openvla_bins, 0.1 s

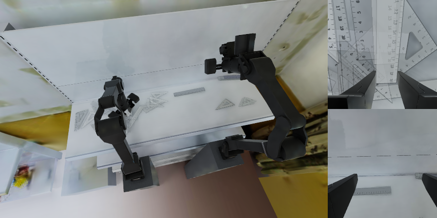R 257 -217 663, -15 -36 92, 98 -16 9, 86. L -211 27 819, 3 51 86, 59 -70 40, 25. Camera 754, 0 -48 -87

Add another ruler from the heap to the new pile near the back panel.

128 128 128 128 128 128 254 129 126 123 128 128 128 58
